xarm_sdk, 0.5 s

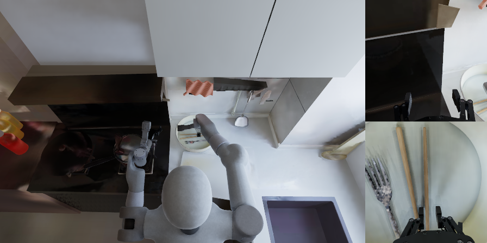R 643 -60 52, 31 3 -95, 95 9 31, 20. L 565 220 246, 95 -14 -28, -14 -99 -1, 71. Camera -120 1 1307, 56 3 -82, 3 -100 -2
right.set_servo_cartesian([643.4, -59.5, 51.9, 161.8, -0.4, 95.3])
right.set_gripper_position(246)
left.set_servo_cartesian([565.4, 219.8, 246.1, -178.3, -73.8, -9.9])
left.set_gripper_position(850)

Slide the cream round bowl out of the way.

right.set_servo_cartesian([633.6, -91.9, 84.9, 163.9, 0.6, 90.4])
right.set_gripper_position(247)
left.set_servo_cartesian([563.5, 205.6, 236.7, -131.9, -51.0, -67.0])
